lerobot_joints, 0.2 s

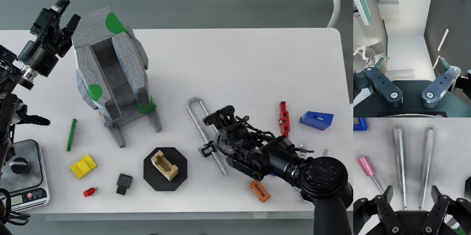R joints 65 -2 -17 50 -65 29 -20, 404 -99 22, 24 12 -96, -49 87 -1, 76. L joints -53 33 -33 -44 23 -28 -27, 618 262 404, 85 -50 13, -13 4 99, 87. Camera 141 18 1183, 28 1 -96, 2 -100 0
{"right_j1.pos": 64.9, "right_j2.pos": -1.6, "right_j3.pos": -17.4, "right_j4.pos": 50.1, "right_j5.pos": -64.8, "right_j6.pos": 29.0, "right_j7.pos": -19.6, "right_grip.pos": 88, "left_j1.pos": -52.8, "left_j2.pos": 32.9, "left_j3.pos": -32.8, "left_j4.pos": -44.0, "left_j5.pos": 22.7, "left_j6.pos": -28.3, "left_j7.pos": -26.8, "left_grip.pos": 100}

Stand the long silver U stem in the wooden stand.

{"right_j1.pos": 63.7, "right_j2.pos": 0.2, "right_j3.pos": -17.9, "right_j4.pos": 46.7, "right_j5.pos": -65.7, "right_j6.pos": 29.1, "right_j7.pos": -17.8, "right_grip.pos": 87, "left_j1.pos": -52.8, "left_j2.pos": 32.9, "left_j3.pos": -32.8, "left_j4.pos": -44.0, "left_j5.pos": 22.7, "left_j6.pos": -28.3, "left_j7.pos": -26.8, "left_grip.pos": 100}
